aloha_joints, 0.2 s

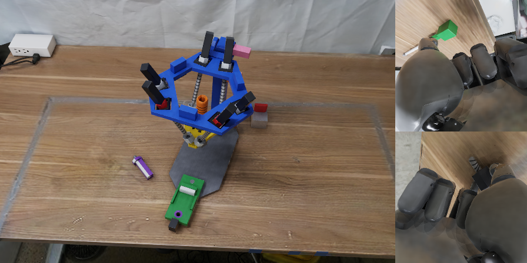R joints -84 -67 5 -105 -60 -8 31, 447 -541 15, -8 -49 -87, -99 15 0, 27, tips -30 -148 234, -28 -187 237, -7 -141 131, 15 -145 126, 32 -144 124. L joints 86 25 -19 -124 12 67 15, 361 606 54, 48 6 -87, -12 99 0, 42, tips -52 135 239, -50 185 239, -18 134 146, 1 139 144, 16 150 121. Camera 2 10 853, 61 3 -79, 5 -100 1
[1.497, 0.441, -0.331, -2.172, 0.208, 1.175, 0.266, 0.44, -0.052, 0.135, 0.239, -0.050, 0.185, 0.239, -0.018, 0.134, 0.146, 0.001, 0.139, 0.144, 0.016, 0.150, 0.121, -1.470, -1.166, 0.093, -1.838, -1.051, -0.142, 0.544, 0.29, -0.030, -0.148, 0.234, -0.028, -0.187, 0.237, -0.007, -0.141, 0.131, 0.015, -0.145, 0.126, 0.032, -0.144, 0.124]

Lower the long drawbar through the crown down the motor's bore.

[1.488, 0.431, -0.320, -2.139, 0.209, 1.147, 0.280, 0.47, -0.052, 0.135, 0.239, -0.050, 0.185, 0.239, -0.018, 0.134, 0.146, 0.001, 0.139, 0.144, 0.016, 0.150, 0.121, -1.476, -1.166, 0.097, -1.840, -1.050, -0.143, 0.543, 0.00, -0.030, -0.148, 0.234, -0.028, -0.186, 0.236, -0.007, -0.141, 0.131, 0.015, -0.145, 0.126, 0.032, -0.144, 0.124]
